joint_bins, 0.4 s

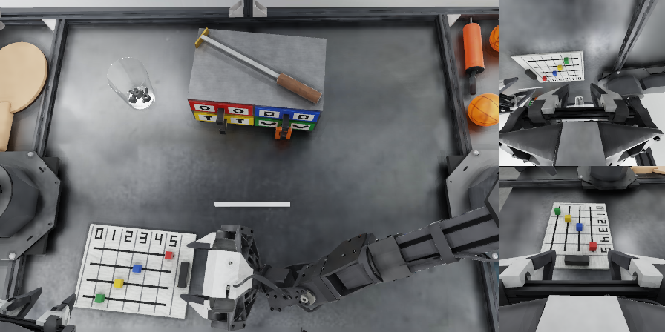R joints 20 29 16 -117 25 131, -121 104 59, 9 85 -51, 100 -9 2, 72. L joints -62 -2 33 18 84 32, -163 304 101, 50 -8 -86, 16 99 1, 48. Camera -127 -1 688, 29 1 -96, 0 -100 -1

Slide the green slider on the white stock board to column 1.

134 105 145 147 130 111 228 121 130 122 133 143 126 189
